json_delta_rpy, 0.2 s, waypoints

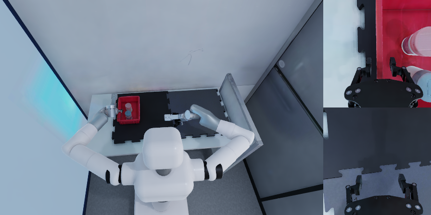R 448 -105 130, 35 40 -85, 91 6 41, 70. L 568 335 93, 57 3 -82, 5 -100 -1, 35. Camera -196 26 1246, 56 -3 -83, -4 -100 1

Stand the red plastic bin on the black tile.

{"right": {"position": {"x": 0.1, "y": 0.0, "z": 0.1}, "grip": 1.00}, "left": {"position": {"x": -17.1, "y": -1.4, "z": 34.6}, "rotation": {"roll": -0.2, "pitch": -0.6, "yaw": -0.1}, "grip": 0.51}}
